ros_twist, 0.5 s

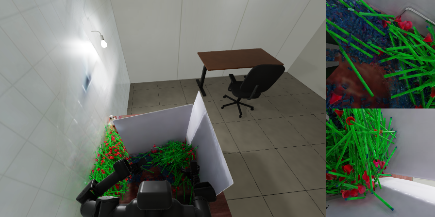R 358 -232 223, 80 11 -59, 13 -99 0, 107. L 361 171 118, 34 -25 -91, -82 -56 -15, 19. Camera -60 -59 1338, 69 3 -73, 2 -100 -2

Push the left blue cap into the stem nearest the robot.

right_twist: {linear: {x: 0.000, y: 0.000, z: 0.000}, angular: {x: 0.00, y: 0.00, z: 0.00}}
right_gripper: {position: 0.107}
left_twist: {linear: {x: 0.002, y: -0.035, z: -0.075}, angular: {x: 0.32, y: 0.27, z: -0.54}}
left_gripper: {position: 0.017}
